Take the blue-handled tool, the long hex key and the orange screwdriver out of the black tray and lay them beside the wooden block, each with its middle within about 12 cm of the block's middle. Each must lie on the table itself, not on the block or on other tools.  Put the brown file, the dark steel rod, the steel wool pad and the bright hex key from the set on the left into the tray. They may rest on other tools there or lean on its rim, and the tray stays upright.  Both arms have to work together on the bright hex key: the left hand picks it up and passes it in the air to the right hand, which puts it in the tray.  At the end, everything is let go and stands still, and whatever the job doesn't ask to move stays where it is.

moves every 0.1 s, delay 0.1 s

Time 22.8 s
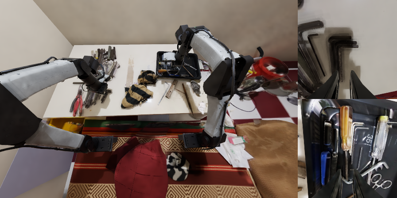C568 R546623363488598516493483598019 L426630313501600498596499472019

R500502499
hold
hold
R503511502 L500509501
R505523505 L500518501500501500500
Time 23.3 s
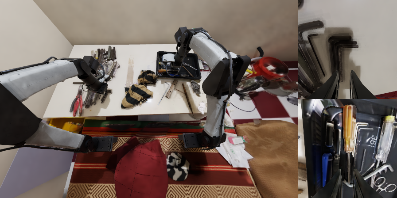C568 R546624363488598515493484598019 L426631313501600498596499472019

R505533506 L500522499
R504540503497501499500 L500521497
R503537500496500499500 L500516498
R501530499497500499500 L500513498
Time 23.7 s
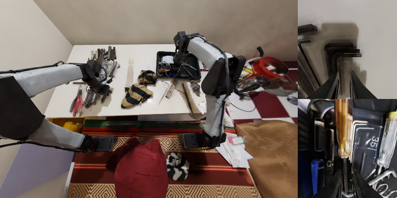C568 R546631365487598517494482598019 L426637314501600498596499472019

R501519499 L500508499
R501511499 L500503500
R501509499 L500500501
R501508499 L501500502
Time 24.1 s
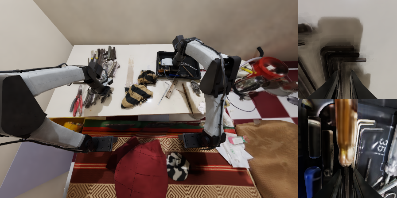C568 R546636366488598515494484598019 L426640313501600498596499472019

R501507500 L501500502
R501505500 L501500502
R501505501 L501500502
R501503501 L501500502
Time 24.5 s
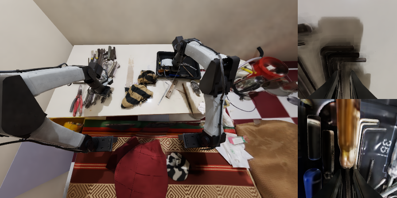C568 R546637365488598514494485599019 L426640313500600498596499471019

R501503501500500500481 L504500501
R501503501500500500481 L508500500
R501502501500500500495 L511500499
R501502500 L515500498
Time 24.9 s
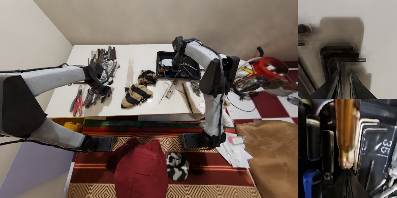C568 R546638365488598514494485599005 L427640313499600498595501470019

R501502500 L516500497
R501502500 L516500496
R501502499 L511500496500497498500
R501502499 L507500496499497498500
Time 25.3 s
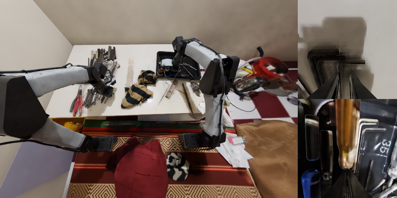C568 R546638366487598515494484599005 L431640313498600498595501468019

R501502499 L503500497499497498500
R501502499 L503500497500497498500
R501502499 L503500497500497498500
R501502499 L503500497499498498500
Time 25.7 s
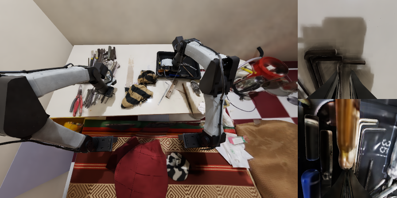C568 R546638366487598515494484599005 L431640313498600498595501469019

R501502499 L503500497
R501502499 L503500497
R501502499 L503500497
L503500497
L503500497
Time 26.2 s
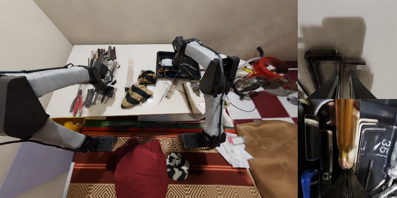C568 R546638366487598515494484599005 L431640313498600498595501470019

L502500497
L502500497
L502500497
L502500497
R500497499499500505496 L502501497
R500492500499500511496 L502502497
R498489501498500517496 L502502497
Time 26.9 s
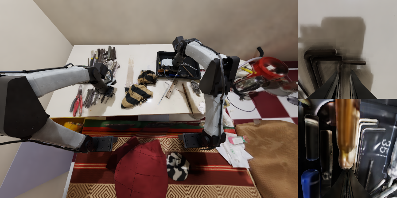C568 R546638366487598515494484599005 L431640313499600498596501470019

R496486502499500519496 L502502497
R491485503499500519496 L502502497
R488486503499499517496 L502502497
R483488502499499513496 L502502497500500499481
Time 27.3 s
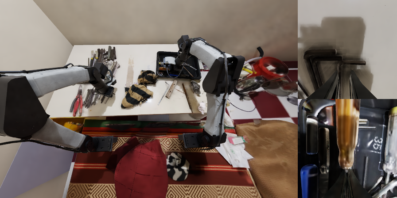C568 R547636367472595513498485599005 L432640313499600498596501471019

R479489502500498511496 L502502497500500499481
R477490501500498509496 L500502497
R477490500500499508496 L499502497
R479488501500499507496 L499502497
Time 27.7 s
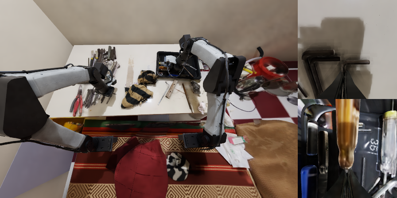C568 R546635367467593513499486599005 L432640313500600499596500471005

R479486501500499506496 L500502497
R479479500500499506496 L499502497
R479473500501499506496 L499502497
R481464502502499506496 L500502497
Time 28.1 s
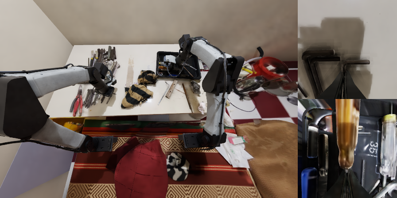C568 R545635367466593511499487599005 L432640313500600499596500471005

R483456505504500505496 L499502497
R485460507505500505496 L499502497
R485468506505500505496 L500502497
R486477504504500505496 L499502497
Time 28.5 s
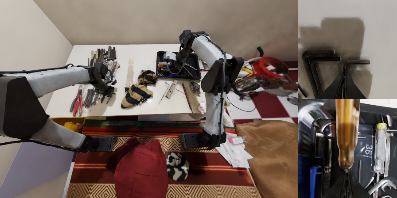C568 R544629367465593511498488599005 L432640313500600499596500471005

R486481502503500504496 L499502497
R487481502503500504496 L500502497
R487481501502500504496 L500502497
R488482502503500504496 L500502497
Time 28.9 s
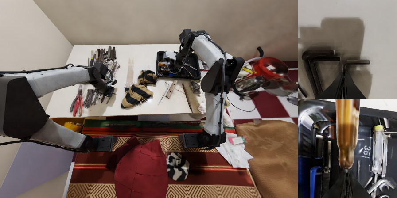C568 R543628367464593511498487599005 L432640313500600499596500471005

R492486503503500503496 L499502497
R497492500 L499502497
R500492501 L499502497
R501493501 L499502497
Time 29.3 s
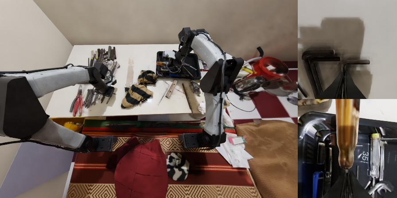C568 R540626367462592511498487599005 L432640313500600499596500471005

R501493501 L500502497
R501493501 L499502497
R501493501 L499502497
R501493501 L500502497
R501494501 L500502497
R501495501 L499502497
R501498501 L499502497
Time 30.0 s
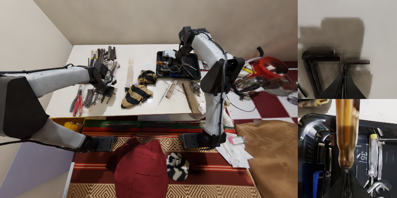C568 R540624367461591512499486599005 L432640313500600499596500471005

L500502497
L499502497
L499502497
R495499486496510499496 L500482504503500500496
R490498472491520498496 L502463512506500499496
R486496457485534497496 L502445514507500499496
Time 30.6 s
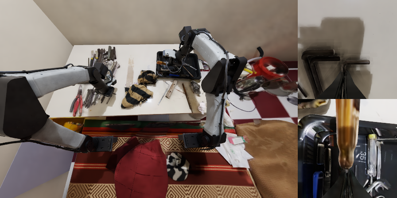C568 R540624366461591513503487599005 L432640312500600497596499471005

R483497453481545496496 L502430522511500499496
R487501454480554495496 L500439513508500500496
R492506458480559494496 L498455502503500501496
R496508461481562493496 L498472500
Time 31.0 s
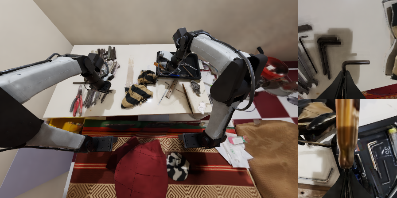C568 R532619351468594512539501592005 L433626312501600496596498471005

R497508464483563492496 L498480506505500501496
R497506464485564492496 L499482510507500500496
R498506463487564491496 L499482510507500500496
R499505462490565491496 L499482510506500500496
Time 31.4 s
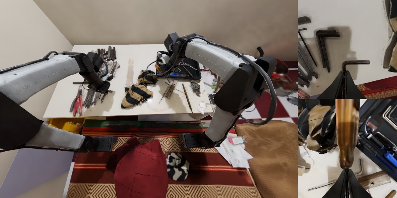C568 R526618338479597511583512555005 L433624310500600493596498471005

R498505461492565490496 L498482510506500500496
R498506458494566490496 L498485508506500501496
R497508457497566489496 L498490505504500501496
R500525464499553490496 L497496502
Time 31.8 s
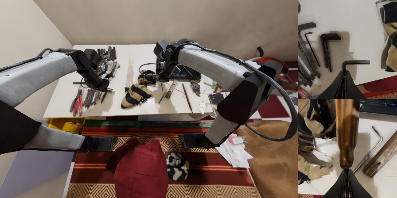C568 R521618326490599510599510506005 L433621312501600497596498471005

R503542473501540491496 L498499501
R509553486501525492496 L498500500
R513555493501515491496 L498500501
R514545498501508491496
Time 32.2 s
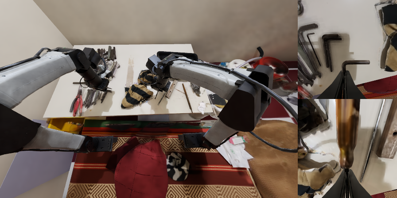C568 R517626316497599510593507464005 L433620313501600498596499471005

R513539497499505491496
R513532497498503490496
R513526496498502490496
R513522497498501491496
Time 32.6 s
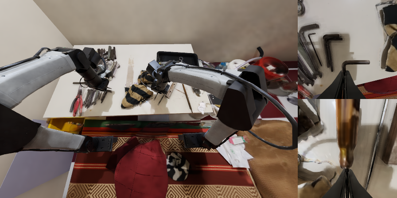C568 R517633316497599512591508459005 L433619313500600499596499471005

R513521497499501491496
R513521497499501491496
R513521497499501491496
R510517498499500492522
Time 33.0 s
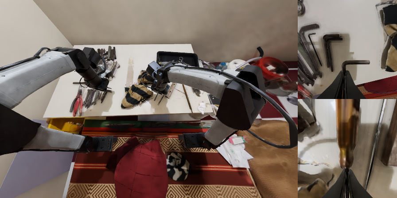C568 R518635316499599512591506458005 L432619313500600499596499471005

R506510499500500495522
R503504500500500498515
R502502500
hold
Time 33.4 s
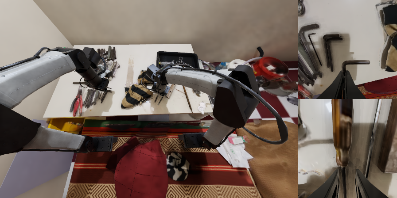C568 R520638316505599511591501458025 L432619313500600499596499471005

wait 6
R495477504502500502500 L511495500500496500496
R490455509505500505500 L522488500500491500496
R487439512511489510500 L543480502500480500496
R486429514517478516500 L558477502500469500496
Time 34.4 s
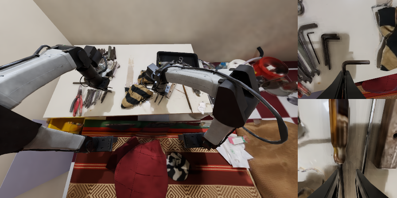C568 R520635315505599511591500458025 L436616313500600498597500474005

R489433504521465517500 L568481503501458500496
R492446492523457514500 L571486503501449500496
R494465480523454508500 L573492502500443500496
R491474474525453505500 L574496501500441500496
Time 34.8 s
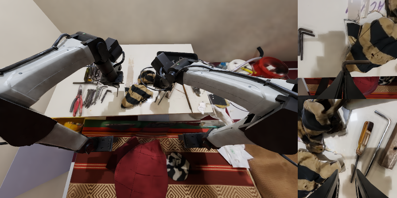C568 R516617317481593532597523489025 L459609314500600499600500508005

R488477470528453503500 L573498501500444500496
R485476466531454501500 L571498500500447500496
R482471466536456500500 L557499500500458500496
R480467467539459499500 L546500500500468500496
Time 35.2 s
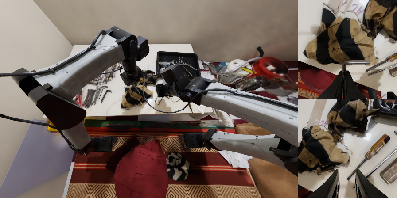C568 R514612309459578547589524538025 L483607314500600499584501554005

R478473475534468497500 L525501500500479500496
R478481483528476496500 L513503499500487500496
R482495498518487495500 L504503497499493500496
R486504507510493496500 L503503497499497500496
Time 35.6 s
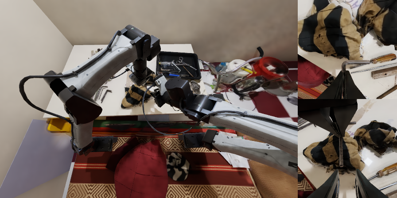C568 R506606302442561554572509568025 L491606315500600500572500570005

R486510513505497497500 L503504497
R486510513503498498500 L503504497
R490501509503498499500 L503504497
R493492506503499501500 L502504497
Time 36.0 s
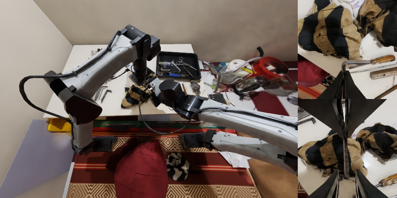C568 R502612304442561554569502573025 L491606315500600500569500572005

R494484505504499502500 L502504497
R494484505504499503500 L500504498
R494484505504499502500 L499503498
R494484505504499502500 L499503499
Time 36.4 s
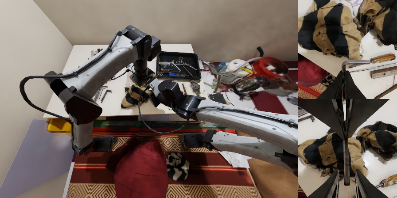C568 R501613304442561554569501573025 L492606314501600499570500572005

R495485504503499502474 L499503499
R497490503502499501474 L499502499
R499494501501500501493
R498494500
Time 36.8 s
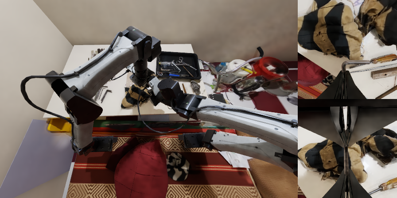C568 R500611305441560554568501573004 L492607314500600498570501572005

R498494501
R499494502
R499494502
R499494501
R498494501
R498494501
R499494502
R499494502
R499494501
R499495501
R499495501
R499495501 L499499501500500501526
R499495501 L499500501500500501526
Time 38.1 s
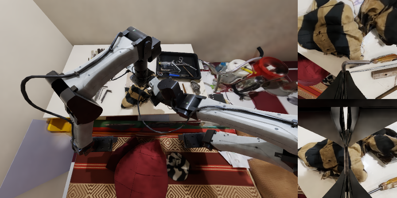C568 R500611305441560554568500573004 L492607314500600498570501572009

L500499501501500500517
R505516496497500496496
R506523495496499495496
R506523495496499495496 L501498501
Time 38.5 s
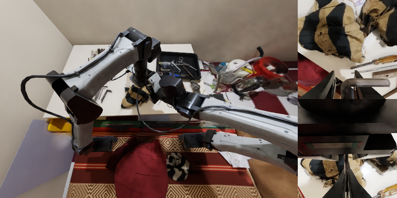C568 R498604307438554557568501573004 L491608313499600498570502572029

R505522494496499495496 L502498501
R503518495496499496496 L501498501
R502511497498499498496 L502485501505500495500
R501506498 L502472501509500491500
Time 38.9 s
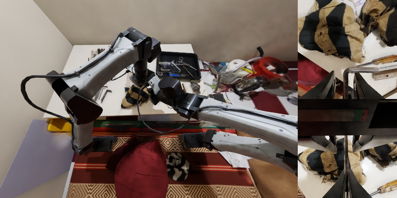C568 R500608306440557556568500573004 L491608313499600498570502572029

R513503503499498499496 L492455502511502490500
R525500509499497498496 L482440503512504490500
R540498528498493496496 L459441509513512495500
R546493543498488496496 L439448515514519501500
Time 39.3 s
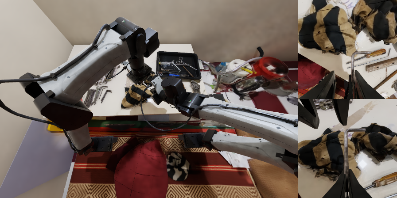C568 R504612307443561555569499573004 L491600314507600506571491570029

R543488557498481496496 L422458512514527508500
R533483565500475497496 L415467502513534513500
R529483567501471497496 L415475491511539516500
R529484567501469498496 L415479486509541517500
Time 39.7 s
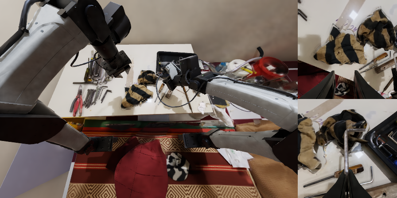C568 R525615326448573544565501576004 L470586317506598517583486554029

R529483570503469500496 L418481486511539515500
R531483574506470501496 L420483486512537513500
R530491570508473502496 L433486487510531510500
R529499566509476503496 L447488488507526509500
